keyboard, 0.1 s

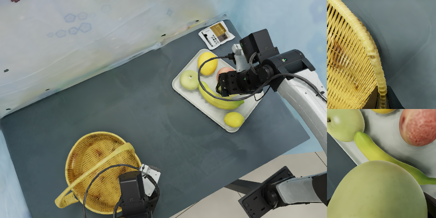R 208 680 239, -23 96 13, 96 21 16, 76. L -76 763 -74, -7 97 23, 93 15 -34, 7. Camera 841, 0 97 24, 100 0 0

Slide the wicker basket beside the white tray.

R> a20 r1 s6 k1 q3 x5 L> d4 w1 e5 x6
